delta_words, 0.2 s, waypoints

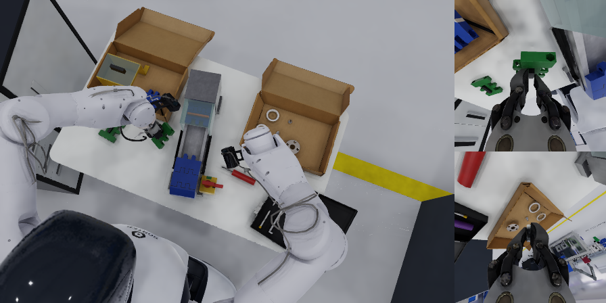R 111 1169 343, 3 93 36, -35 -33 88, 7. L -236 1228 385, 11 99 -4, 66 -10 -74, 10. Camera 1321, 1 97 25, 100 -1 0

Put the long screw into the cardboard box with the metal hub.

R right 70 down 7 away 6 tipaway 5 cw 15 tipleft 2 close 7 L right 0 tipaway 0 close 10
